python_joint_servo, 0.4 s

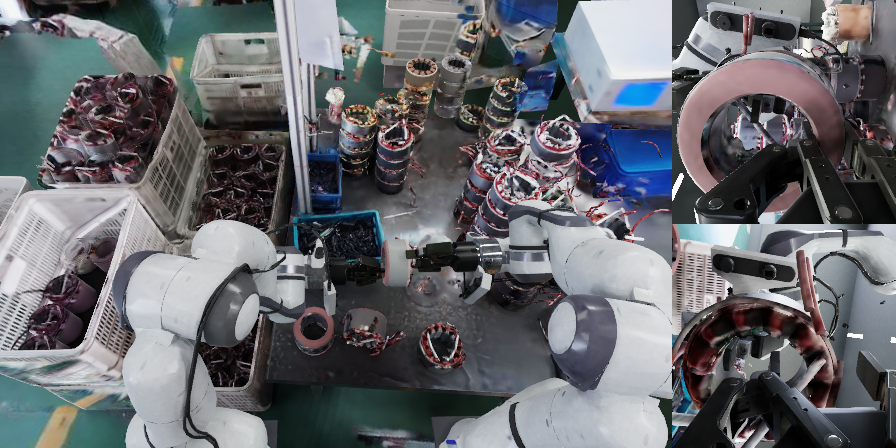R joints 28 -6 -43 -149 74 85 -65, 380 -132 313, -2 100 -2, -16 2 99, 64. L joints -8 14 -13 -142 -107 102 66, 397 -100 222, -1 -100 -1, 0 1 -100, 24. Camera -99 47 1163, 57 -1 -82, -2 -100 -1
right.servo_j([0.485, -0.102, -0.743, -2.601, 1.291, 1.480, -1.136])
right.gripper.move(0.064)
left.servo_j([-0.137, 0.249, -0.222, -2.470, -1.871, 1.774, 1.160])
left.gripper.move(0.024)

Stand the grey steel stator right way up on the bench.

right.servo_j([0.499, -0.097, -0.729, -2.615, 1.347, 1.494, -1.172])
right.gripper.move(0.059)
left.gripper.move(0.000)
